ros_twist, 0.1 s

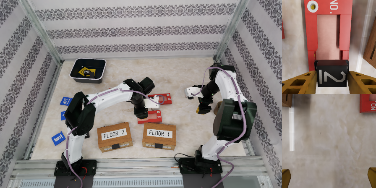R 279 -307 134, -2 32 -95, 100 6 0, 88. L 263 -36 71, -1 -21 -98, -100 -7 3, 33. Camera -167 -41 893, 56 2 -83, -1 -100 -3

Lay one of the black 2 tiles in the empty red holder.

right_twist: {linear: {x: 0.000, y: 0.000, z: 0.000}, angular: {x: 0.00, y: 0.00, z: 0.00}}
right_gripper: {position: 0.088}
left_twist: {linear: {x: -0.006, y: 0.007, z: -0.023}, angular: {x: 0.01, y: 0.02, z: 0.00}}
left_gripper: {position: 0.027}
